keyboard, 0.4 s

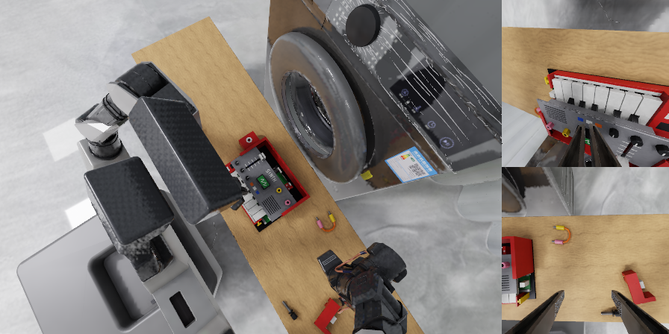R 199 676 -117, -1 100 1, 52 1 -86, 55. L -17 735 102, 58 81 5, -54 33 77, 0. Camera 1167, 0 97 23, 100 0 0

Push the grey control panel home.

L> d1 f8
